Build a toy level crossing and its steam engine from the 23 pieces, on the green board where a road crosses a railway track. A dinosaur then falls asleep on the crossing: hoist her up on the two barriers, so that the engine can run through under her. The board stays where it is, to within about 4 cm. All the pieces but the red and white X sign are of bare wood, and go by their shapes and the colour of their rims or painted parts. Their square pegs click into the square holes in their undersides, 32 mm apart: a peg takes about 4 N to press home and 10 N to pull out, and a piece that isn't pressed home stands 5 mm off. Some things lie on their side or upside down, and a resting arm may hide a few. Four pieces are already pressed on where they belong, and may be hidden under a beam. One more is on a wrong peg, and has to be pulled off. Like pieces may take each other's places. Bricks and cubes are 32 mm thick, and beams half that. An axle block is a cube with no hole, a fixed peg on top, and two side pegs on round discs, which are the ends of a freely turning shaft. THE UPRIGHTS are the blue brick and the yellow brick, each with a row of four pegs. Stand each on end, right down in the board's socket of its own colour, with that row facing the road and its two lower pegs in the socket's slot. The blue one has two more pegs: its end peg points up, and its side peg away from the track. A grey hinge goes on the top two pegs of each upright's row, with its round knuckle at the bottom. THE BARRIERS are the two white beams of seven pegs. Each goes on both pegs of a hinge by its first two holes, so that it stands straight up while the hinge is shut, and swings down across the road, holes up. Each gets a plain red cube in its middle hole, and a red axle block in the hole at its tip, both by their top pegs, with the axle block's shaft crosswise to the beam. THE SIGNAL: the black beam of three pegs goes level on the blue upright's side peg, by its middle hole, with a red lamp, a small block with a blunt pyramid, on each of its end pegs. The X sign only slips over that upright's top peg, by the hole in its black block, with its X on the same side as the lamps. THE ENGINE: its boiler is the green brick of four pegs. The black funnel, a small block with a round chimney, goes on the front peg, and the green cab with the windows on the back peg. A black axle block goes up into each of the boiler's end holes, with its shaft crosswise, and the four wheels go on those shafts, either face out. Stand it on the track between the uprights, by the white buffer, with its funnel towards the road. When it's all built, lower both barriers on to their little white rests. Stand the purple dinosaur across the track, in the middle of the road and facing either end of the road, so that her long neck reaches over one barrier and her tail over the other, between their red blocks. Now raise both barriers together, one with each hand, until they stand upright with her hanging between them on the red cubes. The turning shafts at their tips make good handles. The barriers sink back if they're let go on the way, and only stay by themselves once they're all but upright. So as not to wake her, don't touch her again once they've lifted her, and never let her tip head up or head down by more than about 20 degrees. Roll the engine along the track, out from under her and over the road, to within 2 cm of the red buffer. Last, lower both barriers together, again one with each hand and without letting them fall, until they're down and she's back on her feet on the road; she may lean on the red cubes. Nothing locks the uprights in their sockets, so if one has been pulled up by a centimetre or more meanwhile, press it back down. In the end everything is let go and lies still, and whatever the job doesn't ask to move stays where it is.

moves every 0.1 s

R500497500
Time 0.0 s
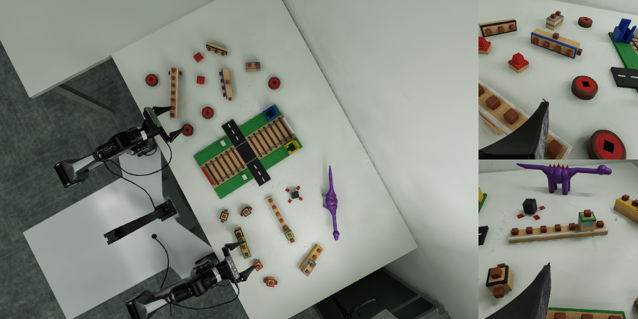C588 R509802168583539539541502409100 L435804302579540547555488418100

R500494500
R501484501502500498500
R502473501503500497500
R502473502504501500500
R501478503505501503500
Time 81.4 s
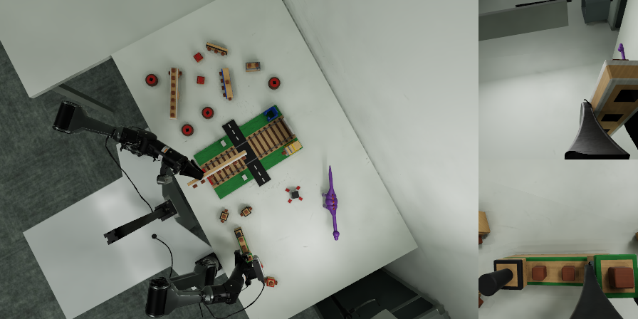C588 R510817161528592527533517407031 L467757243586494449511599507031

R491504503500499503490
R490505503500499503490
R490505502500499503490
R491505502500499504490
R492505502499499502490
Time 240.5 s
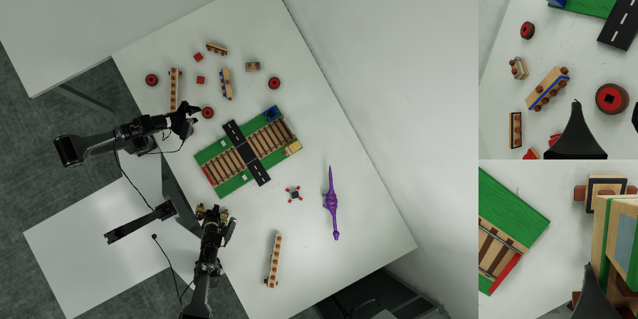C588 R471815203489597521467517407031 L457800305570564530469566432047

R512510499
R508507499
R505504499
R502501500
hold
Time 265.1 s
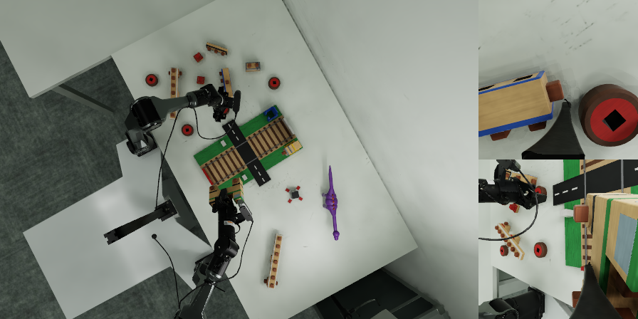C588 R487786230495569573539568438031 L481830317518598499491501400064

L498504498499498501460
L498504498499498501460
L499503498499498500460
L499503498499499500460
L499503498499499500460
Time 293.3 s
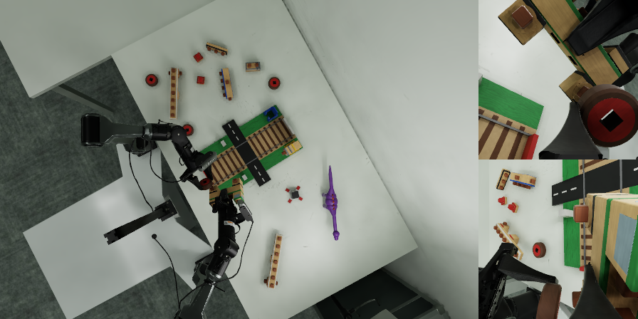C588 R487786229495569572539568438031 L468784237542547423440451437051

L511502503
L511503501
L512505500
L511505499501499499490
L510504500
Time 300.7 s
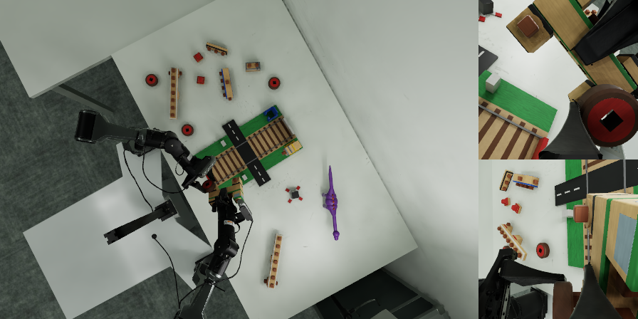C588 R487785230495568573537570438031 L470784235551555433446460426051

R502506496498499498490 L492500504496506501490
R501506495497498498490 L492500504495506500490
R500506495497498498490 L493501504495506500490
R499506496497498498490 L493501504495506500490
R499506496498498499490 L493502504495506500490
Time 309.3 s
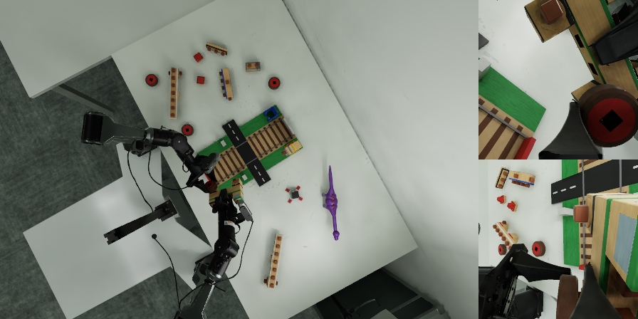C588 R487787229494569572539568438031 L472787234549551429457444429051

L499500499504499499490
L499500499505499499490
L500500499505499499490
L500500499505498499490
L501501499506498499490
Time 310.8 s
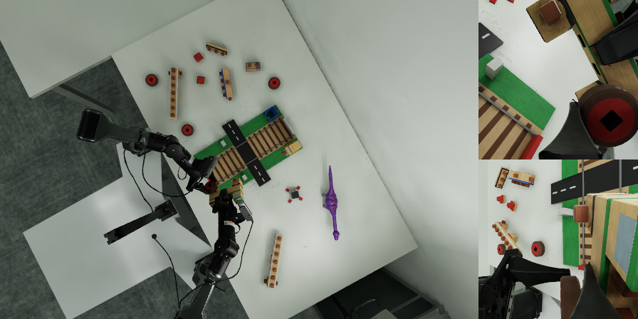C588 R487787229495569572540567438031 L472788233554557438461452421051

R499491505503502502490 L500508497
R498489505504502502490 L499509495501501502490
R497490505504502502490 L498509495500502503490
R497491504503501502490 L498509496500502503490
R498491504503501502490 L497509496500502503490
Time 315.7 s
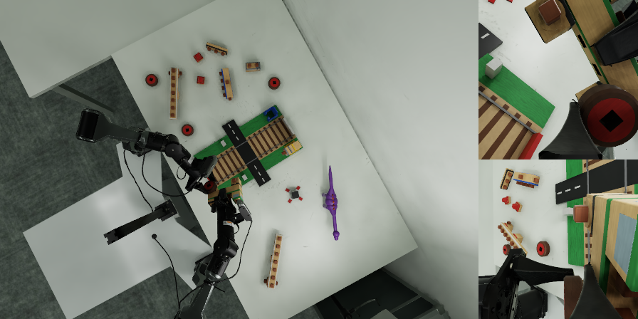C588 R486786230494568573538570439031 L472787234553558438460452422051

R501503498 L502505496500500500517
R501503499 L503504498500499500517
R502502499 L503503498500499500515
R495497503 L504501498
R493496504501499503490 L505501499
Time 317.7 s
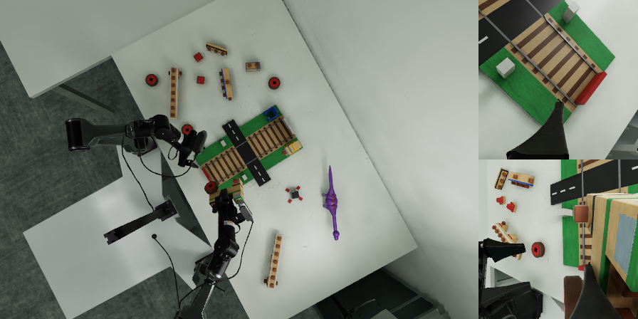C588 R487787229495570572539568437031 L459795263544581462476470408075

L481523535512494510500
L480523536512493511500
L480522535511493510500
L480522536511493510500
L478522536512493511500
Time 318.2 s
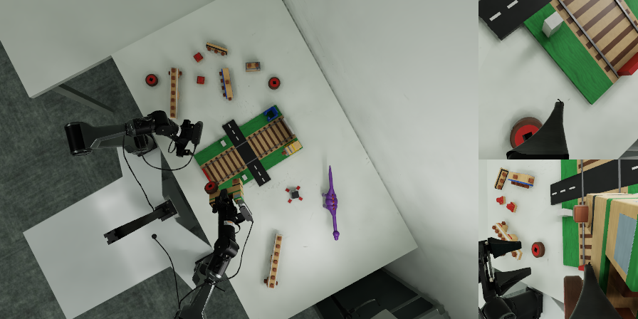C588 R487787229495570572539568437031 L452803276535591478486482403075

L479521535511493511500
L478522533511494511500
L478522529509494510500
L480521525508495509500
L484518522507495508500
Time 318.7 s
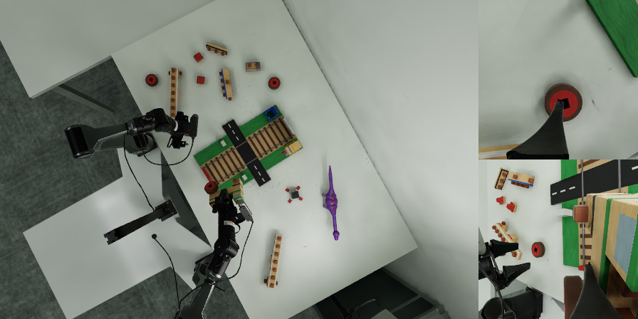C588 R487787229495570572539568437031 L444811287524597492494493400075

L490513518506496506500
L493512515505497504500
L495511512504497503500
L496511510503498502500
L497511509503498502500
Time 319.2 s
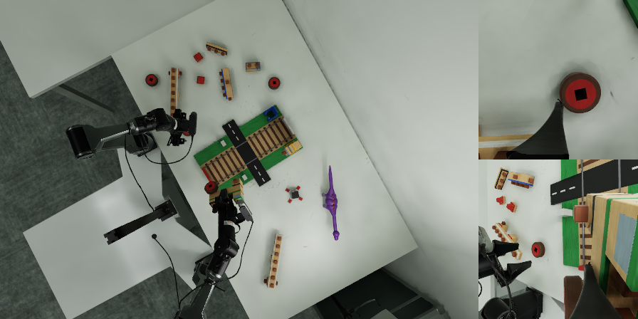C588 R487787229495570572539568437031 L441815290520598497496498400075

L497510508503498502500
L497510508503498502500
L497510508503498502500
L498507506
L499504505
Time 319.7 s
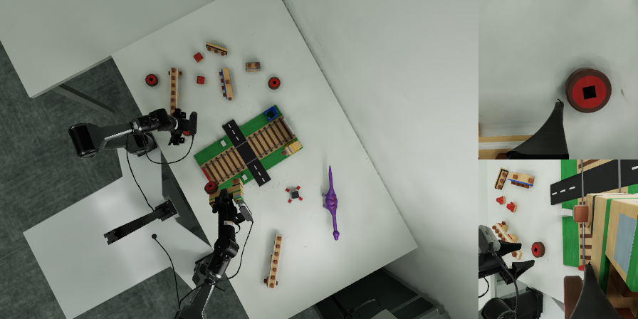C588 R487787229495570572539568437031 L440818292517598499497499400075

L499502504
L499502504
L499502504
L500502503
L500501502
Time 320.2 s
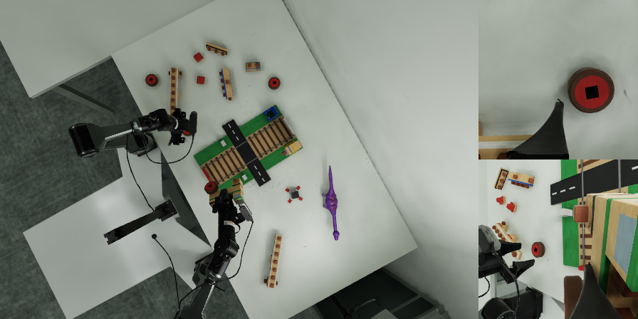C588 R487787229495570572539568437031 L440818292517599500498500400075

hold
hold
hold
hold
L501508501
L502515502
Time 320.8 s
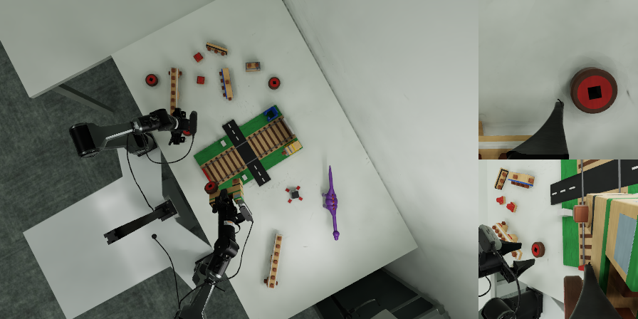C588 R487787229495570572539568437031 L440820293517599500499501400075

L504521502
L505522501499501499500
L506520500
L506517499
L505514499
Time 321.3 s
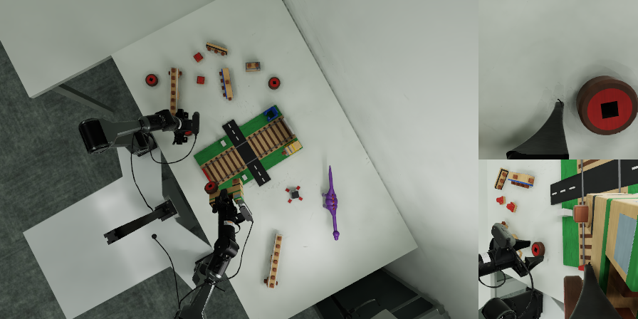C588 R487787229495570572539568437031 L441828294516599500498500400075

L504511498
L503507498
L502503498
L502501498
L501500498
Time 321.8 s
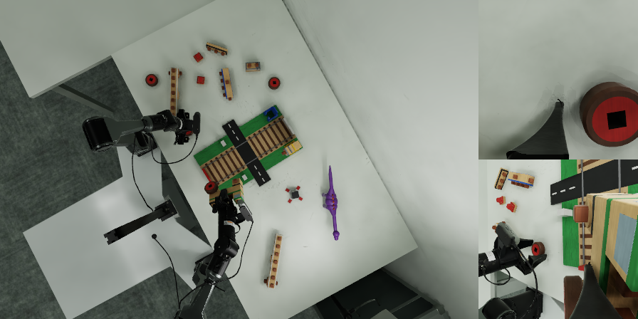C588 R487787229495570572539568437031 L442831294517599500499500400075

L501500498500501499460
L501500498500501499460
L501499498500501499460
L501499498500501499460
L501499498500501499460
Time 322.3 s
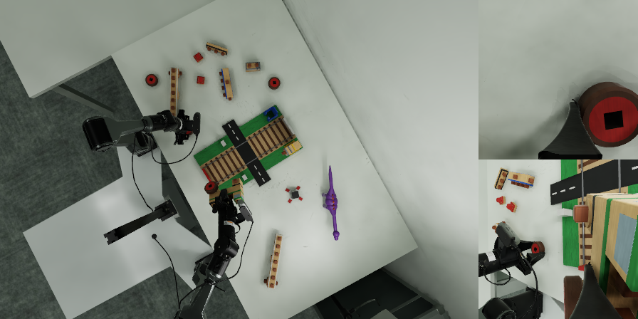C588 R487787229495570572539568437031 L442831294517599500498500400051

L500499499500501500460
L500488500
L499476500
L510463495497498497490
L520456489494497496490
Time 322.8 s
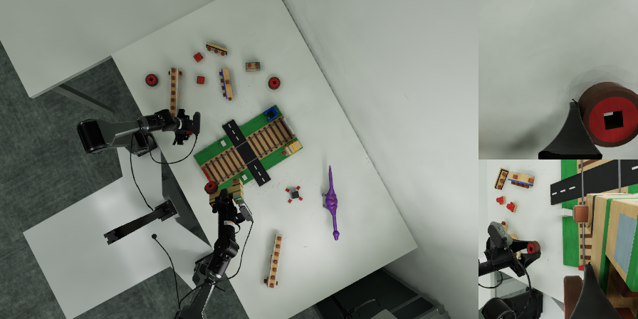C588 R487787229495570572539568437031 L444824293520598498498499400051

L532453480491496492490
L539452472487495489490
L542453466485495488490
L542453462483496488490
L540453459482497488490
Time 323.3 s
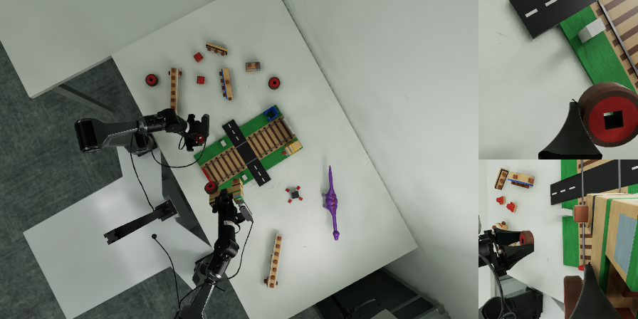C588 R487787229495570572539568437031 L460806281536592483501482402051

L537454456482498489490
L535454454481499489490
L534454453480500490490
L531454451480501491490
L529455450479501492490
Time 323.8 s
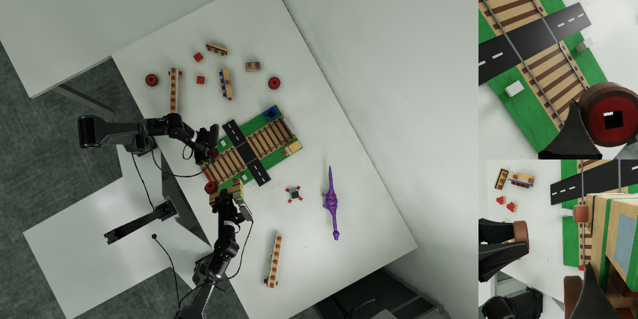C588 R487787229495570572539568437031 L475788262550578461495458410051

L527457448479501493490
L526458447479501493490
L521471460485500494490
L515483475491500496490
L511492487495499498490
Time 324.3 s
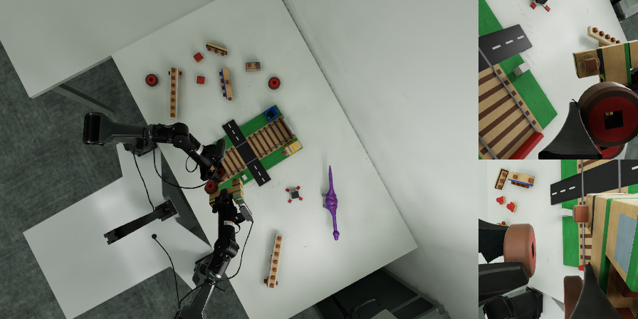C588 R487787229495570572539568437031 L482777245554564445490440421051

L509495491497499499490
L508496492
L508495492498500498490
L508495492497500498490
L507495495
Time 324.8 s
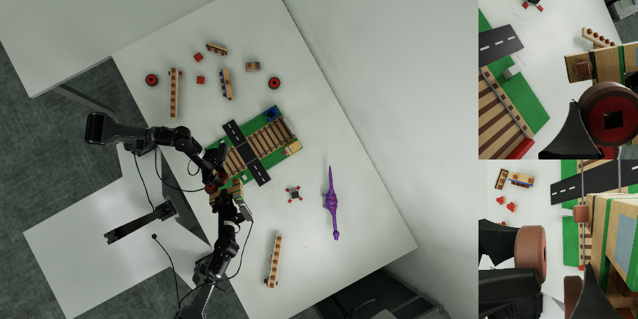C588 R487787229495570572539568437031 L484778241554562443490437423051

L506495497
L505496500
L504496500
L504496501
L504496501
L504497501
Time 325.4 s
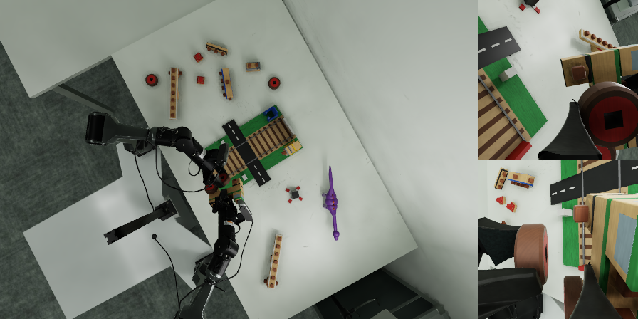C588 R487787229495570572539568437031 L484777241554561442489437423051

L503498501
hold
hold
hold
L507502503
L513505506
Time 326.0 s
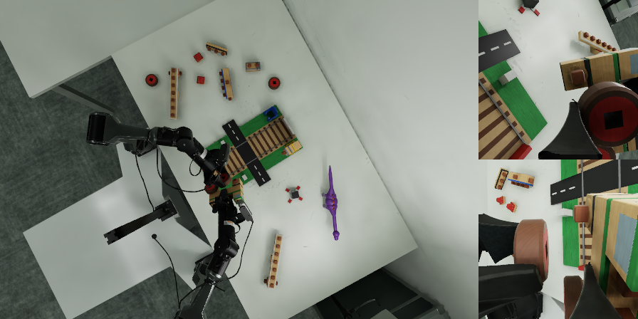C588 R487787229495570572539568437031 L486777241554561442488437423051

L512505506500499499490
L510505504
L509505503
L510505503
L509505503
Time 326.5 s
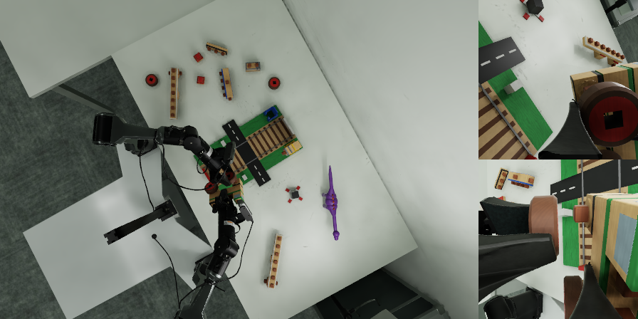C588 R487787229495570572539568437031 L490779242555560442489437423051

L507503503
L506503501
L506504499
L506505498
L503503499
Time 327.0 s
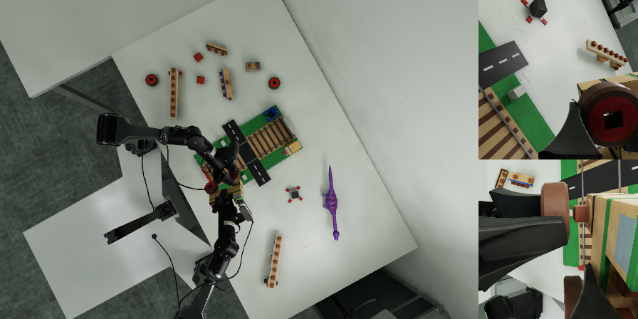C588 R487787229495570572539568437031 L493781243556560443489437423051

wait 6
L498500500500501501490
L498500500
L498500500
L498500499
L498500499
hold
L498501500
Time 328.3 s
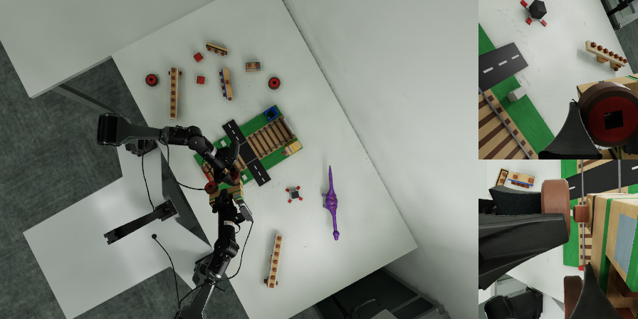C588 R487787229495570572539568437031 L494781243556560443489437423051

hold
hold
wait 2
L499500499
L499500498501501500490
L499500498
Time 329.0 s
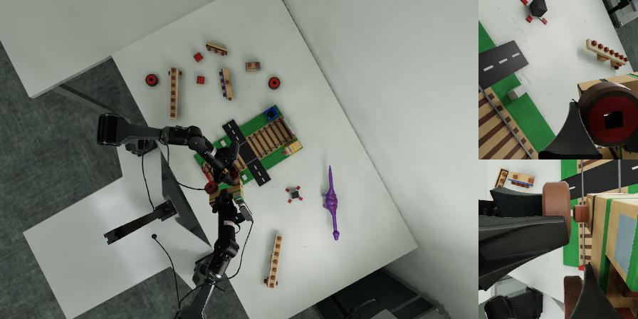C588 R487787229495570572539568437031 L493781243555561443489438423051

hold
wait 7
L501500500
L502501500500499500490
L502501500
L502502500
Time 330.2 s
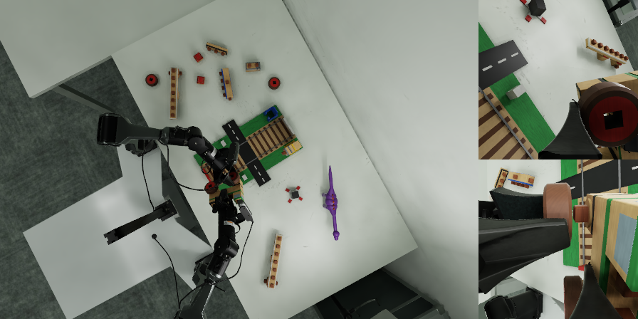C588 R487787229495570572539568437031 L493781242555561443488438423051

L501502499
L501502499
L501503500
L502503500
L502503500
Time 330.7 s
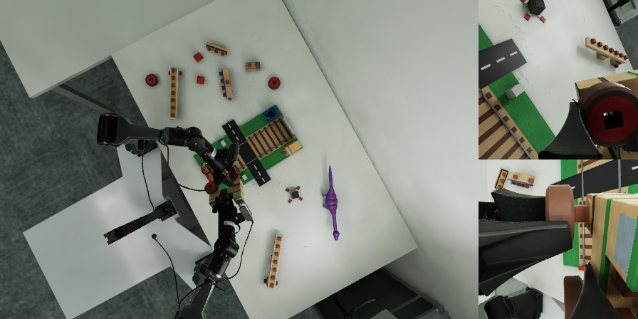C588 R487787229495570572539568437031 L493781241554561442488438423051

L502503500
L502502500
L502502500
L502502500
L502503499
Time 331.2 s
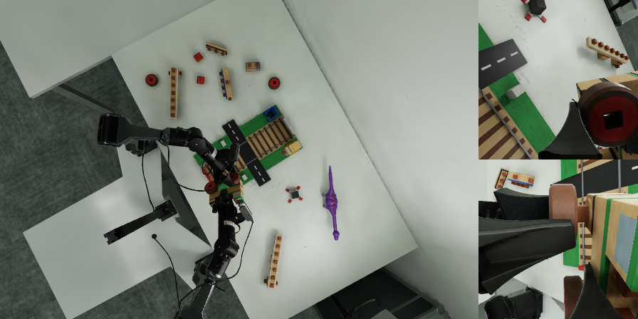C588 R487787229495570572539567437031 L493782241554561443489438423051

L502503499
L502503498
L501504497
L501504497
L501504497
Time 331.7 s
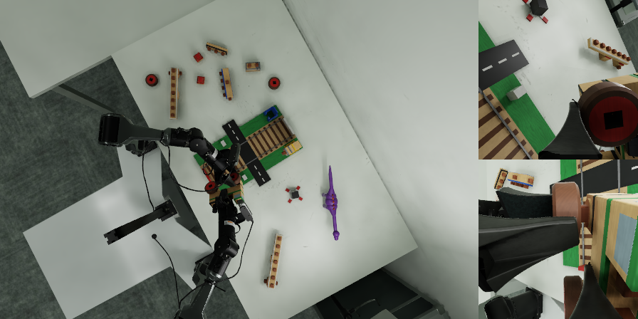C588 R487787229495570572538567437031 L494783241555562443489438422051

L500502497
L500501498
L500501498
hold
hold
hold
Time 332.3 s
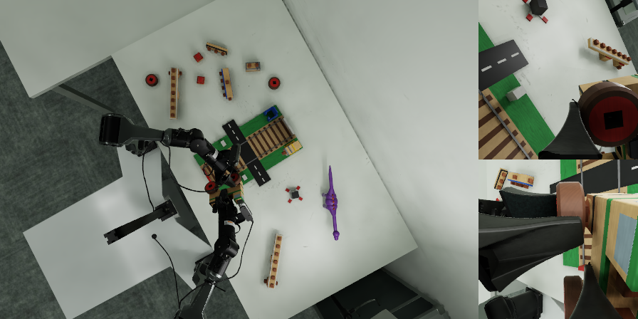C588 R487787229495570572538567437031 L494783241555561443489438422051

hold
hold
R499497501501500500490 L499502498
R499494503502500500490 L499504497499500502490
R499492504503500500490 L499506496
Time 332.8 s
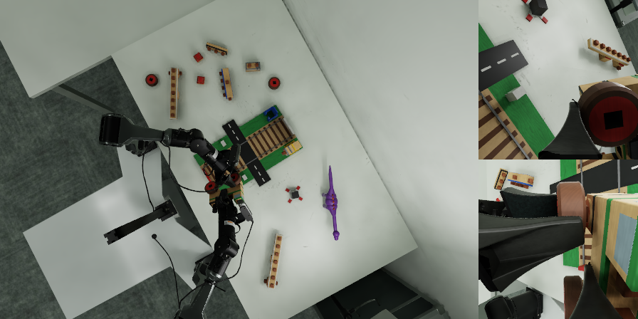C588 R487787229495570572538568437031 L494783241555561443489438422051

R499491504503500500490 L499508495499500504490
R498489505504500499490 L500510493499500504490
R498488506504500499490 L499510494499500504490
R499489505504500499490 L499508495499500504490
R499489505504500499490 L499507496499500503490
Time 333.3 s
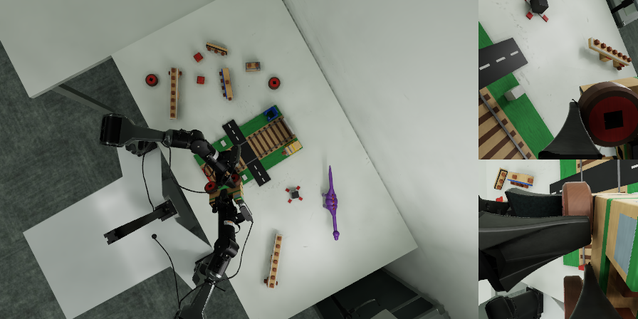C588 R487787229495570571538568437031 L495784240555562443491437423051

R499489505504500499490 L499507496499500503490
R499489505504500499490 L499507496
R499489505504500499490 L499507496
R499489505504500499490 L499506496
R499490505504500499490 L498506496
R499490505504500499490 L498506496
R499490505504500499490 L498507496
R499490505503500499490 L498507496
R499490505503500499490 L498507496
R499490504503499499490 L498507496
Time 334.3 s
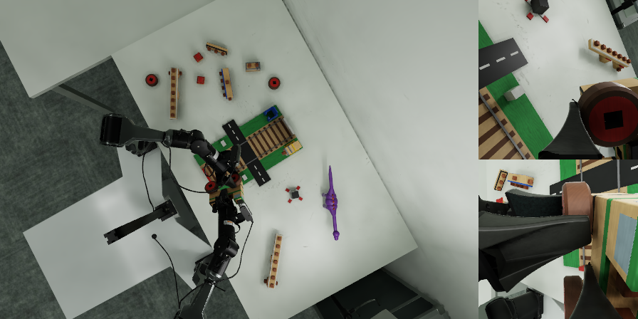C588 R487787229495570572538568437031 L495784240555561443491437423051

R499490504503499499490 L498507496500502503490
R499490504504499499490 L498507496500502503490
R499490504504499499490 L498507496
R499491504503499499490 L498507496
R498491504503500500490 L498507496
R499495502502500500490 L497504498500501502490
R499498501500500500490 L497502500
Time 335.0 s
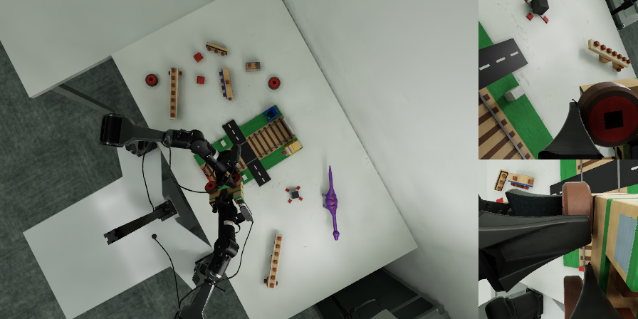C588 R487787229495570572538568437031 L495784240555561443491437423051

R500501499 L497501501
R500503498499500501490 L497500502
R500503498 L497497504500500501490
R500503498 L497495505
R500503498 L498493507501500499490
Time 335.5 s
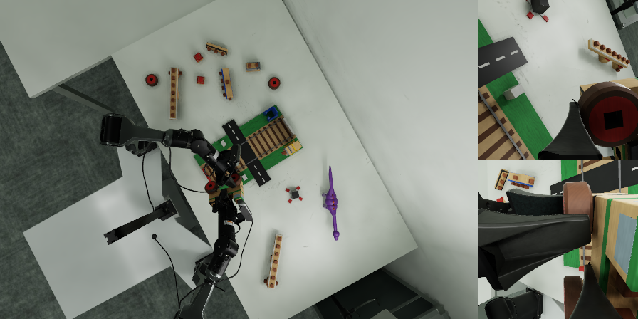C588 R487787229495569572539568437031 L495784240555561443493436424051

R500503498 L498494506
R501503498 L498495505
R501504497 L498495505
R501504497 L498496505
R501504497 L498496505
R500504498 L499496504
R500504498 L499496503
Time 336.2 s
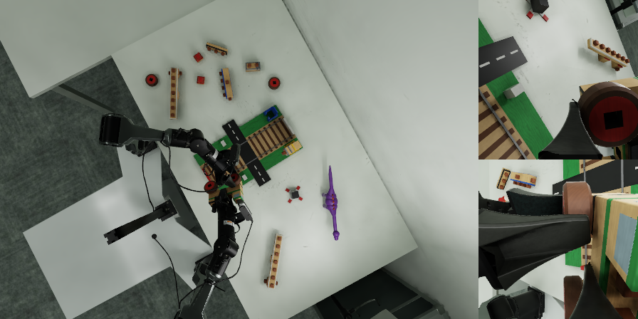C588 R487786230494569572538568438031 L494783241554561443492436424051

R501504498 L499496503
R501504498 L500496503
R502504498 L500497503
R502504498 L501497502
R502504498 L501497502
R502504498 L501498502
R502504498 L501498502
R502504498 L501498502
R502503498 L501498502
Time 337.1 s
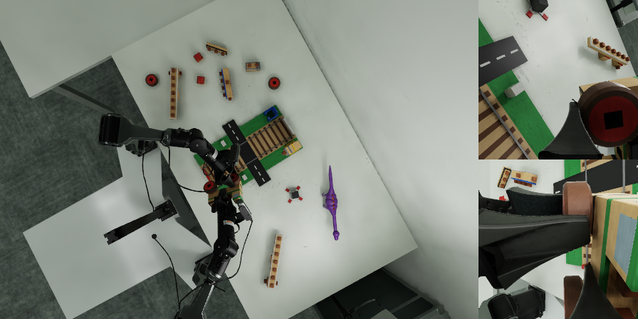C588 R486786230494569572539568438031 L494783241554562443491437423051

R502503499 L501498502
R501503499
R501503499
R501503499
R502503499
R502503499
R502503499
R502503499 L501502498
R502503499 L503504495
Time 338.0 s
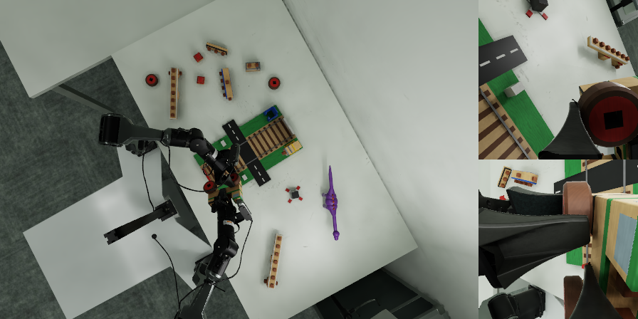C588 R486786230494569572539568438031 L493783241554562443491436423051

R502503499 L503504496500500500517
R502503499 L502503496500500500517
R501503499 L502504496500500500515
R497497503501497498490 L502505495
R496494505502497498490 L501506494
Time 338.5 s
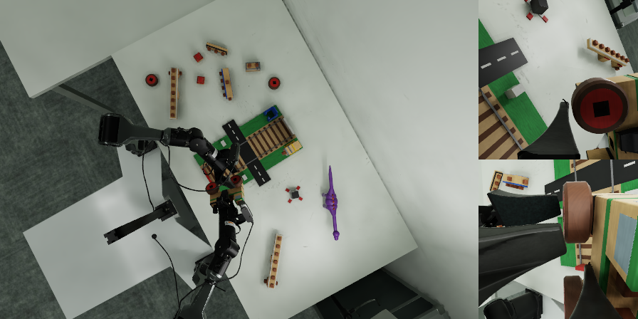C588 R488789228495571570535567435031 L494782241555561443491437423067

R496494504502497498490 L501506494
R497494504502498499490 L501506495
R498495503 L495500501
R499496502 L489495508
R499497501 L486492511
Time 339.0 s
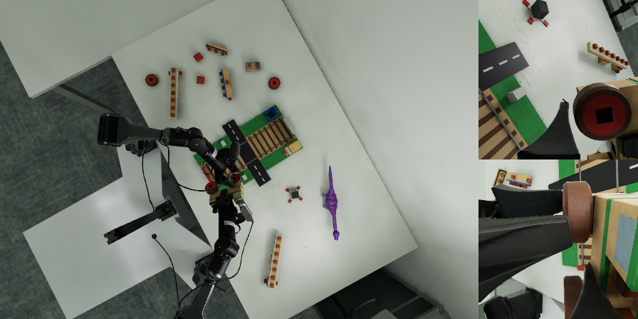C588 R487787229495570571538567437031 L494781243557560444491437423067

L484490512
R506494498500500497490 L486496506500502503500
R512489495499501494490 L490500502500501503500
R515490490498500490490 L492502500500501503500
R515494485496499488490 L494502500
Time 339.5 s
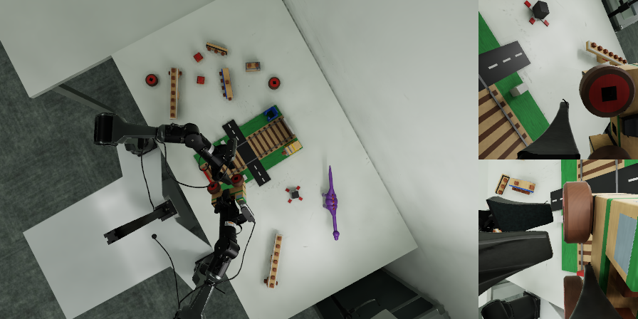C588 R490784228500570572543565437031 L492778245556561444491437423067

R510499484495497487490 L498498508501500502500
R507502484494495486490 L502494518502499501500
R503503485494494486490 L511495528505497500500
R501504486495493487490 L519498533507496498500
R498506487495494489490 L522504534508495499500
